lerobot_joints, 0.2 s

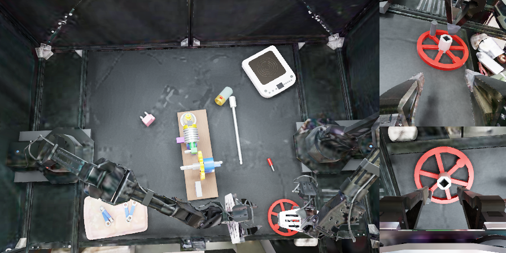R joints 58 -3 37 -1 56 155, -248 -314 73, 0 0 -100, 7 100 0, 43. L joints -26 50 -19 -72 -25 48, -238 -195 62, -2 -93 -38, -97 -7 23, 54. Camera -158 24 1053, 23 -1 -97, -4 -100 0
{"right_j1.pos": 58.2, "right_j2.pos": -3.5, "right_j3.pos": 37.2, "right_j4.pos": -0.8, "right_j5.pos": 56.3, "right_j6.pos": 154.8, "right_grip.pos": 79, "left_j1.pos": -26.3, "left_j2.pos": 50.4, "left_j3.pos": -18.8, "left_j4.pos": -72.2, "left_j5.pos": -24.9, "left_j6.pos": 47.9, "left_grip.pos": 97}

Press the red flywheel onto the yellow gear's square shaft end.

{"right_j1.pos": 58.2, "right_j2.pos": -3.5, "right_j3.pos": 37.2, "right_j4.pos": -0.8, "right_j5.pos": 56.3, "right_j6.pos": 154.8, "right_grip.pos": 79, "left_j1.pos": -26.3, "left_j2.pos": 50.5, "left_j3.pos": -19.0, "left_j4.pos": -72.0, "left_j5.pos": -24.8, "left_j6.pos": 47.9, "left_grip.pos": 99}
